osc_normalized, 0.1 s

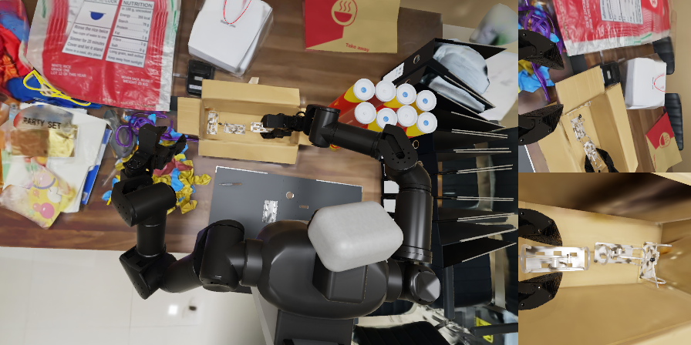R 447 132 34, 8 48 -87, 98 11 15, 42. L 321 445 242, 68 -18 -71, -26 -97 0, 55. Camera 150 249 1158, 9 -12 -99, 15 -98 13

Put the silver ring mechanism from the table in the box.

[0.002, -0.001, -0.004, 0.000, 0.000, 0.000, 1.00, 0.000, 0.000, 0.000, 0.000, 0.000, 0.000, -0.20]
